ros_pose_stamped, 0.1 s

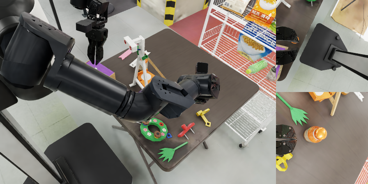R 581 -307 -41, 37 33 -87, 68 -74 0, 0. L 267 56 126, -32 -13 -94, -43 90 2, 18. Camera -38 -644 820, 39 49 -78, 78 -63 0
right_pose: {position: {x: 0.5812, y: -0.3072, z: -0.0413}, orientation: {x: -0.900, y: -0.350, z: -0.241, w: 0.092}}
right_gripper: {position: 0.0000}
left_pose: {position: {x: 0.2671, y: 0.0559, z: 0.1258}, orientation: {x: 0.219, y: -0.960, z: 0.030, w: 0.174}}
left_gripper: {position: 0.0179}

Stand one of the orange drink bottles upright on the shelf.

right_pose: {position: {x: 0.5812, y: -0.3072, z: -0.0413}, orientation: {x: -0.901, y: -0.350, z: -0.241, w: 0.093}}
right_gripper: {position: 0.0400}
left_pose: {position: {x: 0.2672, y: 0.0557, z: 0.1260}, orientation: {x: 0.219, y: -0.960, z: 0.029, w: 0.175}}
left_gripper: {position: 0.0183}
